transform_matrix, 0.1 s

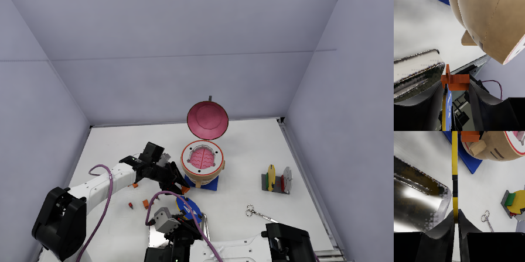R 165 -30 141, 86 -1 -51, 37 -68 64, 5. L 298 4 127, 7 -67 -74, 37 -67 64, 37. Camera -46 -53 878, 65 -1 -76, -4 -100 -2
right matrix: 0.348 0.370 0.861 0.165 0.737 -0.676 -0.007 -0.030 0.580 0.637 -0.508 0.141; gripper: 0.005
left matrix: 0.927 0.369 0.073 0.298 0.319 -0.670 -0.670 0.004 -0.198 0.644 -0.739 0.127; gripper: 0.037

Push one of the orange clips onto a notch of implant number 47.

right matrix: 0.349 0.370 0.861 0.165 0.735 -0.678 -0.007 -0.029 0.581 0.636 -0.508 0.141; gripper: 0.000
left matrix: 0.928 0.368 0.061 0.295 0.310 -0.669 -0.676 0.003 -0.208 0.646 -0.735 0.127; gripper: 0.000
